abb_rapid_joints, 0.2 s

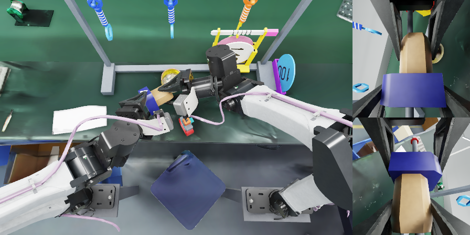R joints 33 104 60 10 -57 -88, 294 48 176, -7 95 -30, 50 30 82, 40. L joints -55 63 29 5 -32 48, 262 96 184, 86 -30 -40, -49 -30 -82, 60. Camera 55 3 715, 30 2 -95, 2 -100 -2
T_ROB_R: MoveAbsJ [32.8,103.7,60.3,9.9,-56.6,-87.9], vmax, fine, tool0;
T_ROB_R: g_MoveTo 39.9;
T_ROB_L: MoveAbsJ [-54.6,62.8,29.2,5.1,-31.7,48.0], vmax, fine, tool0;
T_ROB_L: g_MoveTo 59.8;

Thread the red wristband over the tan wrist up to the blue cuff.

T_ROB_R: g_MoveTo 0.0;
T_ROB_L: g_MoveTo 19.7;
